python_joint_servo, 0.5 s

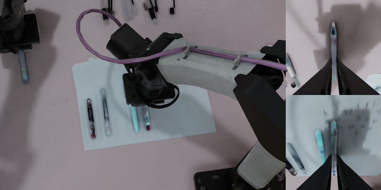R joints 39 104 53 -40 0 38, 218 -134 18, -1 -1 -100, 2 -100 1, 11. L joints -26 128 88 -51 0 -31, 366 132 13, 0 0 -100, 8 -100 0, 11. Camera -1 2 851, 26 -15 -95, -14 -98 12
right.servo_j([0.676, 1.808, 0.921, -0.697, 0.002, 0.655])
right.gripper.move(0.011)
left.servo_j([-0.452, 2.229, 1.541, -0.887, 0.005, -0.534])
left.gripper.move(0.011)

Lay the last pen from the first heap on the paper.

right.servo_j([0.673, 1.743, 0.981, -0.826, 0.002, 0.653])
right.gripper.move(0.027)
left.servo_j([-0.452, 2.173, 1.584, -0.988, 0.002, -0.534])
left.gripper.move(0.000)
